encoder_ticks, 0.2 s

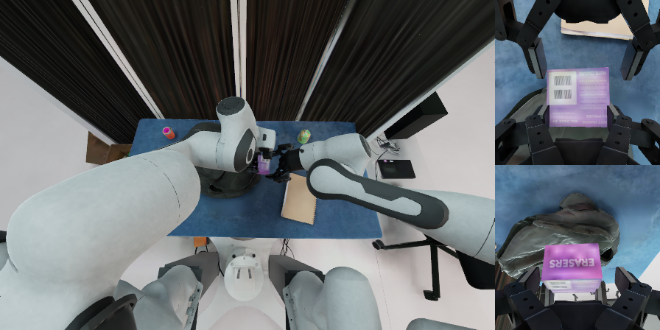R joints 91 -48 -91 -150 -11 155 61, 450 -82 180, 7 69 -72, -99 14 3, 85. L joints -24 5 -4 -131 -21 140 40, 461 -36 178, -4 -26 -97, -99 12 1, 58. Camera 187 1 848, 36 0 -93, 4 -100 1
3081,1501,1018,337,1926,3813,2745,85,1774,2107,2004,554,1805,3636,2500,58

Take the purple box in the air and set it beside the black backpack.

3110,1518,995,346,1914,3827,2738,85,1774,2107,2004,554,1805,3636,2500,18
